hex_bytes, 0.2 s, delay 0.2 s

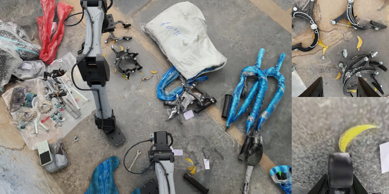R 64 1031 -4, 1 100 1, 98 -1 18, 24. L -193 866 566, -5 99 15, 96 0 27, 39. Camera 1068, 0 96 27, 100 0 0

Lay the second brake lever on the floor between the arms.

8037FD7F27FF8017F8FFF80080080080080080096E
